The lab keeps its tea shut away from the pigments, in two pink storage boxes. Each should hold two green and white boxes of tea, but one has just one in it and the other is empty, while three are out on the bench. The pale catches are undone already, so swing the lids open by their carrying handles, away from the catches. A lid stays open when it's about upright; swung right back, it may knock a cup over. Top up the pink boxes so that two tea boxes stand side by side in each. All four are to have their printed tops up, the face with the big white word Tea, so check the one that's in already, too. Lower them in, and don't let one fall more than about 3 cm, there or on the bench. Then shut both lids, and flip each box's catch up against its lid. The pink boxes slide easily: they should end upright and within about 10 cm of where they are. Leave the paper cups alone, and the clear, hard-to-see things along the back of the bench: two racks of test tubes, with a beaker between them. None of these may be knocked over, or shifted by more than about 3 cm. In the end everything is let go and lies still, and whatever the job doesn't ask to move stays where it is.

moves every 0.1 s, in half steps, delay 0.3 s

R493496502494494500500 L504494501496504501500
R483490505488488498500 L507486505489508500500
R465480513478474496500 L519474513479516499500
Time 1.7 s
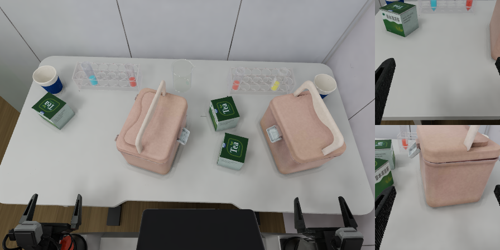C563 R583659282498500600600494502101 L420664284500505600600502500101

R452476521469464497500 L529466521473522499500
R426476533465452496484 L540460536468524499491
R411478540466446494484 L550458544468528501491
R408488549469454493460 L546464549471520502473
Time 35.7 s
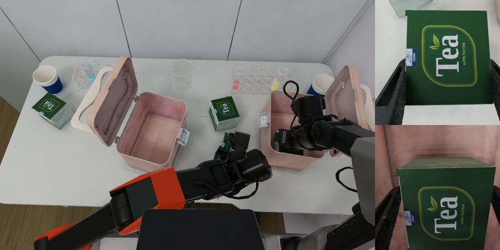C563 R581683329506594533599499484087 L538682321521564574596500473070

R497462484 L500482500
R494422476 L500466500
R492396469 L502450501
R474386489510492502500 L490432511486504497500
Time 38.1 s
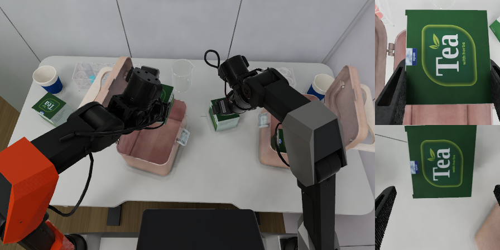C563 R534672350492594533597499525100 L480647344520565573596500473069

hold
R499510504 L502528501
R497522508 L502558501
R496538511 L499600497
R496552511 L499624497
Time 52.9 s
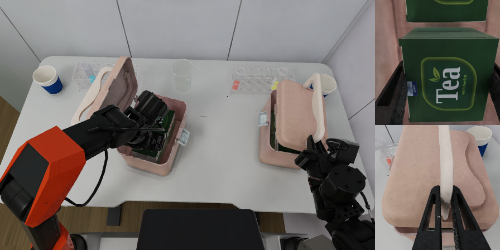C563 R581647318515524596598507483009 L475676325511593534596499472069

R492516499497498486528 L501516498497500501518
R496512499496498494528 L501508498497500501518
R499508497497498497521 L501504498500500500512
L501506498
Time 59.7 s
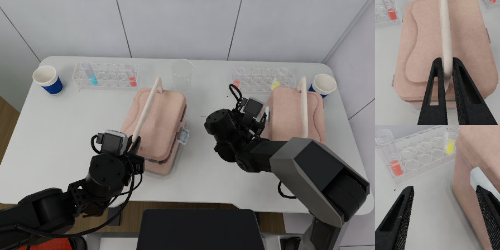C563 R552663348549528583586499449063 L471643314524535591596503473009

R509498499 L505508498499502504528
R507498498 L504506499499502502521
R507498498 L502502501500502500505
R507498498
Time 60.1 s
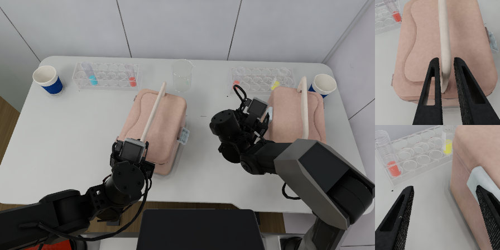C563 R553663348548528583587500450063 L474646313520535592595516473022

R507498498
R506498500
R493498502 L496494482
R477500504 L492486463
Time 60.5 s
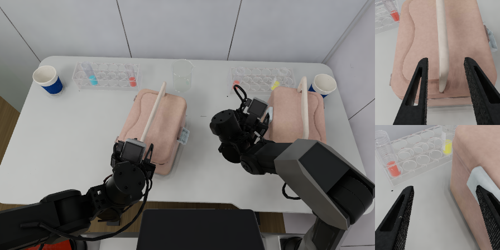C563 R554663348548528583586500450063 L474647313521535591595517472035

R461494503498496499500 L503482446501504496500
R447492500496488501500 L514482439503508491500
R445472480490474503507 L556500452504514484505
R447458464486462503507 L593512468502516477505
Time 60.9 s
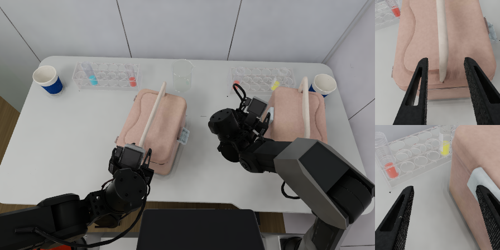C563 R552662348550529582586498449063 L473646307521535591595517472035

R463444448486460503521 L620526497499512478517
R479446441486462503517 L630532517499506485514
R494452434484460503523 L623550532501496485519
R502452430486460503515 L614566539502488484512
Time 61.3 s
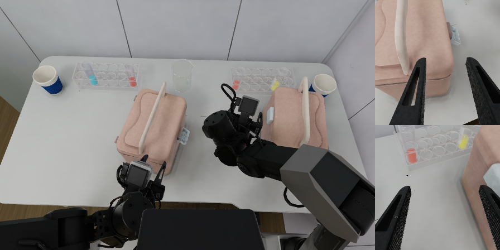C563 R544657343535535587593494465073 L485646301532530590594505465042

R507452428490460505509 L572598547503472492507
R509456429490458505500 L537618556505458498500
R511462436494464506500 L513604558509454505500
R511466447498472506500 L503586561511454510500
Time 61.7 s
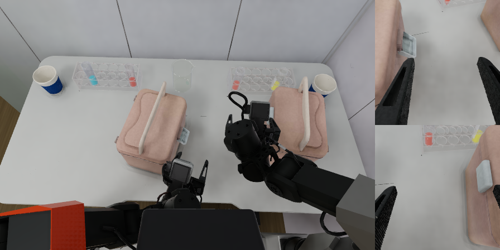C563 R544649331511546588599492491099 L507655307531526592595494469063

R505478462499480504500 L501550551509464510500
R503486474497486501500 L500528542507474509500
R498492487499492502500 L497510525505486504500
R498494495 L500502511
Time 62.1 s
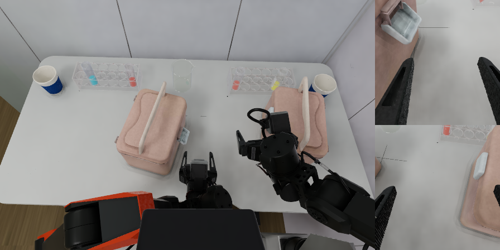C563 R546642319490550586599494514100 L510673317502520598600498499064

R494496498
R494498498
R494498500
R494498500
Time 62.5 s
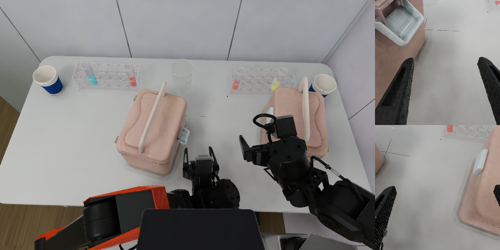C563 R547642317487551585598494518100 L510676321493517598600500507064

R496498499
hold
hold
L498502516500498500500
L499504532500496500500
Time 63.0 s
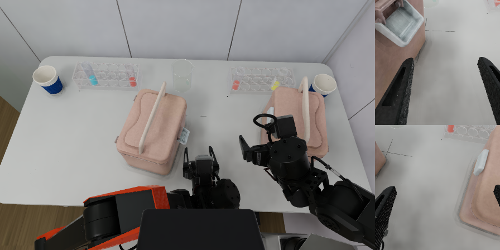C563 R547641317487551585598495519100 L510675321493517598600500507064

L496500541
L492494540
L494478523
L495468509
L508460496
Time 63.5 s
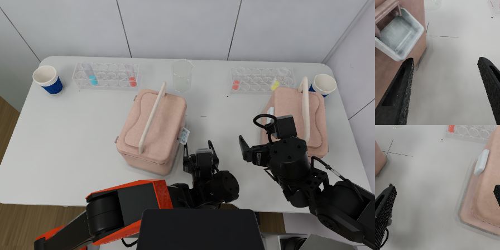C563 R547641317486551585598495519100 L510675327491517598600500509064

L519456494
L514456497
L506456496
L492458499
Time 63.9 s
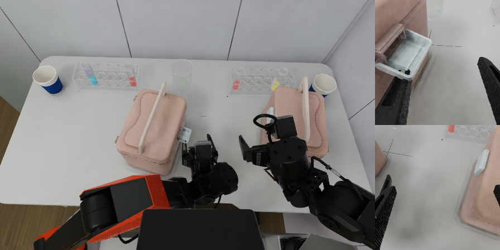C563 R547641317486551585598495519100 L510670329490517598599501510064

L484464503
L479478505
L476490506
L479496505
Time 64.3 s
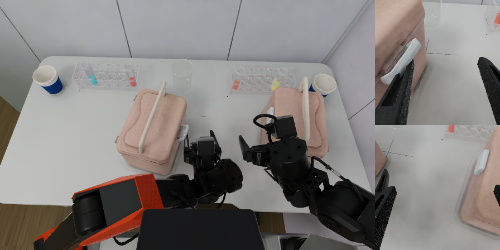C563 R547641317486551585598495519100 L509663329491517598600500510064

L484498503
L510498495
L531500490
R501502498503502499500 L535486481496510499500
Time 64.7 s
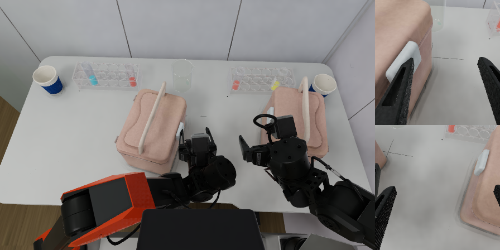C563 R547641317486551585598495519100 L507661329492517598600499509064

R504504495506506500500 L528476470492524499500
R510508489513516500500 L507446445493540495510
R514512486518522502500 L495422426496550492510
R514516478525524503500 L461424407501554492531
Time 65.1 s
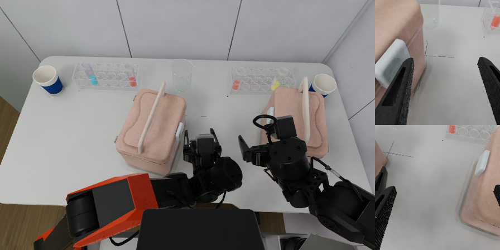C563 R546641316487549586598494518100 L511660327497520598600501503064

R518520473529526502500 L432438401504552495526
R517522470529524502500 L412466398507542498517
R517524472529524502500 L408482401508536496505
R513520477523518500500 L429496415509524499500
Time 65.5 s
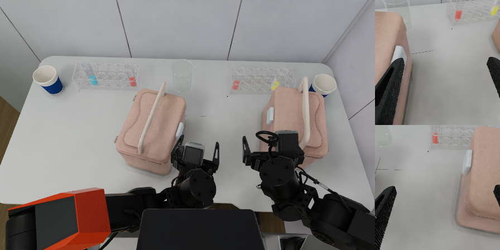C563 R550642314501535594600496500100 L508649314527521594596497473090

R509518482518512498500 L449502430510514502500
R503510491509508499500 L479502458506508500500
R501508496 L492502480
L498498495
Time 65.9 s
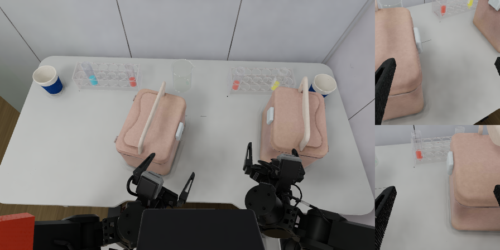C563 R553645309515517597599500484100 L493645297546515588589499454100

L499496496
hold
hold
hold
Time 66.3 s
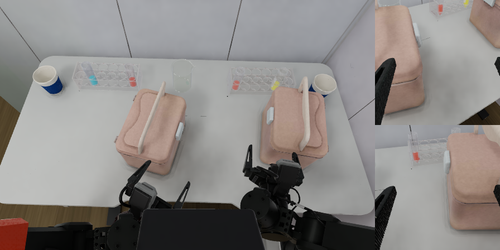C563 R554646308517515597598500483100 L491646294548514587588500452100

hold
hold
hold
hold
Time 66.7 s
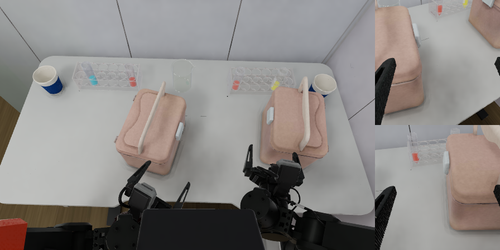C563 R554646308518515597598500482100 L491646293548514587588500452100

hold
hold
hold
hold
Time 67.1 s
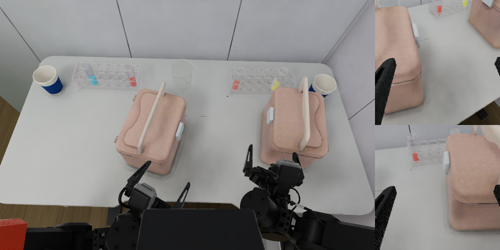C563 R554646308518514597598500482100 L491646293548514587587500452100

hold
hold
hold
hold
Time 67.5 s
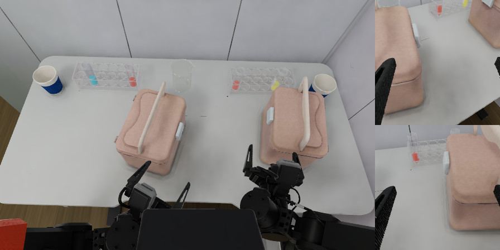C563 R554646308518514597598500482100 L491646293548514587587500452100

hold
